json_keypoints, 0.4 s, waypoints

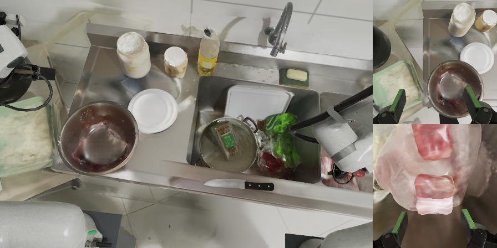R 355 -483 228, 1 0 -100, -100 4 -1, 84. L 349 441 699, 50 0 -87, -1 -100 -1, 91. Camera -13 43 1343, 38 2 -92, 11 -99 2
{"right": {"points": [354.2, -482.7, 348.3, 406.7, -484.6, 228.6, 303.1, -480.8, 228.0]}, "left": {"points": [289.3, 440.8, 802.8, 348.5, 386.1, 698.1, 349.6, 496.6, 699.3]}}

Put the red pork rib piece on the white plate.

{"right": {"points": [353.6, -483.6, 304.3, 405.0, -487.7, 184.3, 301.7, -481.0, 184.4]}, "left": {"points": [289.3, 440.8, 802.8, 348.5, 386.0, 698.2, 349.6, 496.7, 699.4]}}
